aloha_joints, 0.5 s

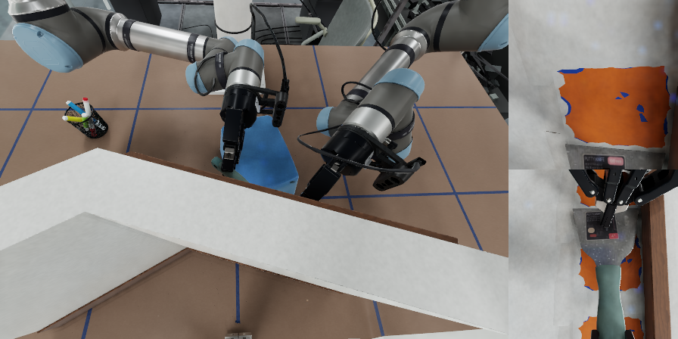R joints 23 -37 78 -65 16 -23, 640 -11 350, 98 -17 1, -1 0 100, 27. L joints -49 -131 -71 -178 -90 -123, 726 103 349, 69 -69 -21, 15 -15 98, 1. Camera 803 9 703, -41 7 -91, 6 100 5
[-0.855, -2.292, -1.232, -3.115, -1.573, -2.142, 0.01, 0.399, -0.650, 1.360, -1.134, 0.281, -0.410, 0.30]

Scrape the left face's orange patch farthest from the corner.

[-0.892, -2.270, -1.213, -3.157, -1.607, -2.155, 0.01, 0.400, -0.573, 1.265, -1.112, 0.283, -0.413, 0.00]
